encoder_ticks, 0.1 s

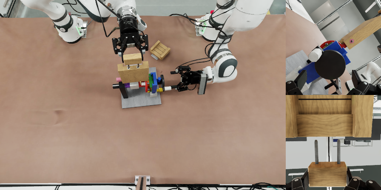R joints 35 6 25 -121 -115 118 -49, 503 -19 442, 99 13 -2, -13 99 -1, 69. L joints -27 29 14 -135 -111 92 105, 462 165 169, 11 -99 0, -56 -6 83, 89. Camera 827 30 932, -34 -2 -94, 0 100 -2
2446,2118,2336,675,740,3387,1494,69,1738,2373,2202,517,787,3089,3247,89

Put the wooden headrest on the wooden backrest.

2446,2115,2337,667,740,3386,1501,28,1738,2373,2202,517,787,3089,3247,89
